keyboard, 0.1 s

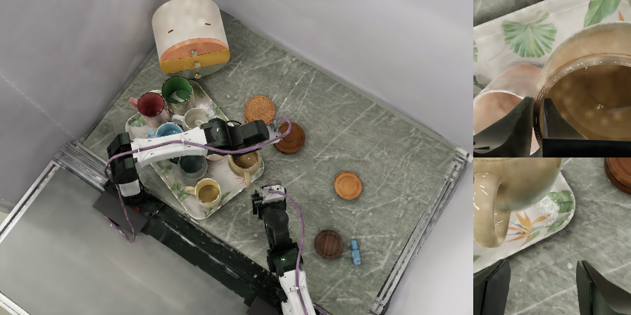R 84 1253 242, -17 36 92, 98 -1 19, 42. L 18 1258 387, 36 88 31, 31 20 -93, 6. Camera 1439, 0 96 26, 100 0 0

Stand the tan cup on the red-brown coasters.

R> a3 r1 L> f1 w1 q1 x6
